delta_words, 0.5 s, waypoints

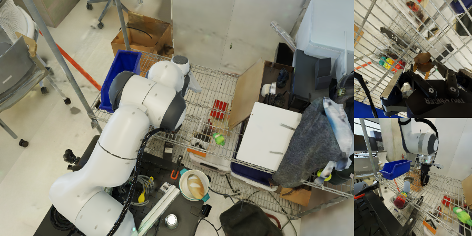R 7 1115 728, -2 100 -3, 40 -2 -92, 69. Camera 1096, 0 86 51, 100 0 0

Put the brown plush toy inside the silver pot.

R right 5 down 6 away 8 tipaway 1 ccw 1 tipright 1 close 40
